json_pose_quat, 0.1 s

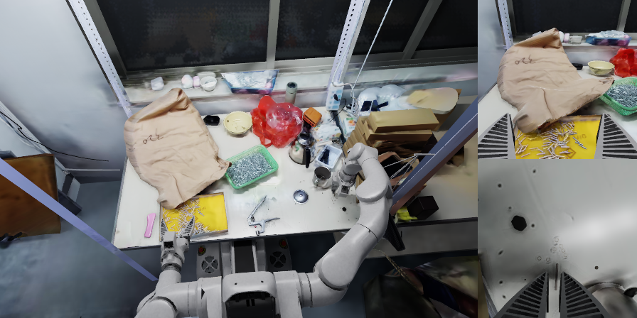R 534 -493 28, 8 -4 -100, 31 95 -1, 16. L 361 269 221, 93 2 -37, 2 -100 -1, 119. Camera -136 13 1378, 56 -1 -83, -7 -100 -3
{"right": {"position": [0.534, -0.493, 0.028], "rotation": [0.044, 0.158, 0.986, -0.011], "gripper": 0.016}, "left": {"position": [0.361, 0.269, 0.221], "rotation": [0.007, -0.829, -0.005, -0.559], "gripper": 0.119}}

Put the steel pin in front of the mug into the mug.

{"right": {"position": [0.537, -0.491, 0.024], "rotation": [0.049, 0.170, 0.984, -0.010], "gripper": 0.017}}
